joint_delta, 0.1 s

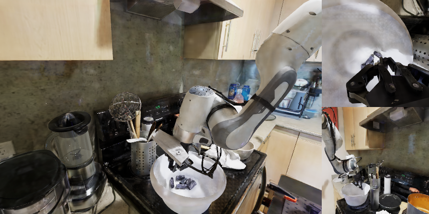R joints 24 11 1 -135 -26 158 141, 514 237 122, 24 -3 -97, 97 -5 25, 16. Camera 192 677 548, 64 -71 -31, -74 -68 3

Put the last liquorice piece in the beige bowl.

R496489504492501494499484
